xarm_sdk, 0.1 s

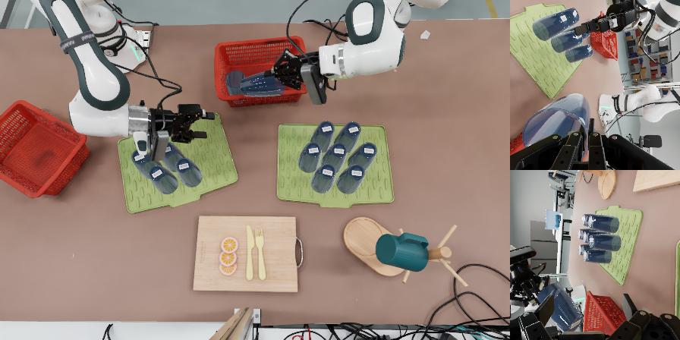R 454 -91 253, -15 90 -42, 16 -39 -90, 90. L 316 80 307, -17 -88 -44, -26 -39 88, 7. Camera 891 64 1040, -35 -3 -93, 0 100 -3
right.set_servo_cartesian([453.8, -91.3, 252.7, -114.8, -5.0, 12.0])
right.set_gripper_position(850)
left.set_servo_cartesian([316.0, 80.1, 306.5, 116.7, -9.3, -15.8])
left.set_gripper_position(67)

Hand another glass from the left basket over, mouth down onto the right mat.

right.set_servo_cartesian([441.5, -77.2, 277.4, -104.0, -4.9, 7.6])
left.set_servo_cartesian([342.1, 80.6, 318.9, 104.3, -6.8, -7.9])
left.set_gripper_position(0)
